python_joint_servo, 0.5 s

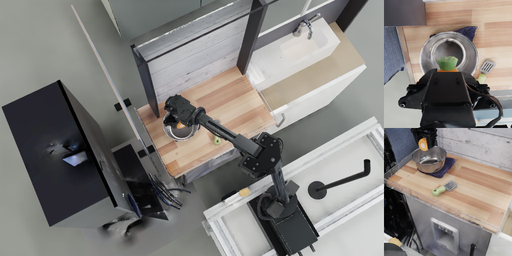R joints 24 21 -4 1 72 26, 343 149 109, -1 -2 -100, -5 -100 2, 34. Camera 35 267 1152, 25 -13 -96, -47 -89 0
arm.servo_j([0.418, 0.368, -0.073, 0.011, 1.256, 0.459])
arm.gripper.move(0.034)

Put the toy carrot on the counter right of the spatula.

arm.servo_j([0.229, 0.250, 0.085, 0.015, 1.213, 0.267])
arm.gripper.move(0.023)
